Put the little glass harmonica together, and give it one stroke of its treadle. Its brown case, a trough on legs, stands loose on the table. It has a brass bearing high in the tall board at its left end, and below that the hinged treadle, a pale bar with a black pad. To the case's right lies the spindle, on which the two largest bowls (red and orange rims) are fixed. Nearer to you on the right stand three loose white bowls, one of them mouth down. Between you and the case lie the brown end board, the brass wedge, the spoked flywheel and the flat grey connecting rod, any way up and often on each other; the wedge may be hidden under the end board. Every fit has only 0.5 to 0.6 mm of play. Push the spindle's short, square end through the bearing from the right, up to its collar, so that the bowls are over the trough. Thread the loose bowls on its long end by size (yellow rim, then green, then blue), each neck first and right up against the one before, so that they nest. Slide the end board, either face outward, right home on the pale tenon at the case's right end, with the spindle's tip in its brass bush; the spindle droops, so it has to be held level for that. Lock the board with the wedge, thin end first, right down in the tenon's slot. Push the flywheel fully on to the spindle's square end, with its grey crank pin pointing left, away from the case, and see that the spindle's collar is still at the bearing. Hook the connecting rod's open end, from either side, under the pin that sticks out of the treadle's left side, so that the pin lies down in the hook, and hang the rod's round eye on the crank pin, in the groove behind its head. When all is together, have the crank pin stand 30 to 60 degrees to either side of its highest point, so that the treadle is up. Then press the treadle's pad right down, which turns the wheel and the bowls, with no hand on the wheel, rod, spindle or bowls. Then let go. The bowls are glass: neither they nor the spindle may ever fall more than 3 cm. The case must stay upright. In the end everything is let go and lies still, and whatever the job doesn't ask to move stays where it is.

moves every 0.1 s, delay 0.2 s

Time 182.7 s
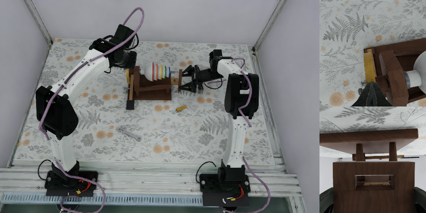C560 R524717410412548505495501400072 L466685410509582557599500484000

R508496500500497498490 L500495501
R508493501500495496490 L501492502
R508492501500493495490 L501492502
R508501498498493493490 L501492503
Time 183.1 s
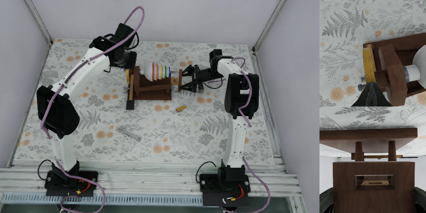C560 R524713411412548504498505400072 L466685409509584553599500483000

R508513492494494492490 L501492505
R508518491492494491490 L501492507503499500500
R509516492493493491490 L502492507503499500500
R509513494494493491490 L502492507503499500500
